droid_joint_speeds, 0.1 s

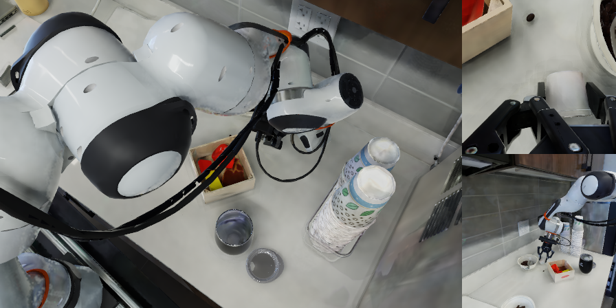R joints -17 39 2 -102 33 128 24, 611 -73 27, -2 47 -88, 89 40 19, 44. Camera 170 -318 852, 35 29 -89, 64 -76 0

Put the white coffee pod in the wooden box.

[0.16, -0.54, -0.20, -0.42, -0.14, 0.05, 0.32, 0.95]
